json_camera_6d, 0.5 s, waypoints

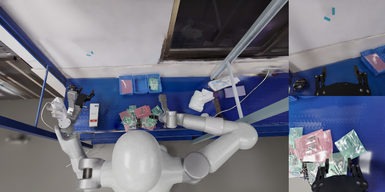R 71 138 1161, -30 4 95, 95 -1 30, 48. L -358 -35 1051, 20 -78 60, 98 20 -7, 71. Camera 1163, 0 -36 -93
{"right": {"position": [0.071, 0.138, 1.161], "rotation": [-0.023, -0.999, 0.036, 0.953, -0.011, 0.302], "gripper": 0.048}, "left": {"position": [-0.358, -0.035, 1.051], "rotation": [0.068, -0.597, -0.799, 0.977, 0.200, -0.066], "gripper": 0.071}}

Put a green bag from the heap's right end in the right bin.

{"right": {"position": [0.070, 0.095, 1.110], "rotation": [-0.076, -0.997, -0.019, 0.942, -0.078, 0.327], "gripper": 0.035}, "left": {"position": [-0.358, -0.035, 1.051], "rotation": [0.068, -0.597, -0.799, 0.977, 0.200, -0.066], "gripper": 0.071}}
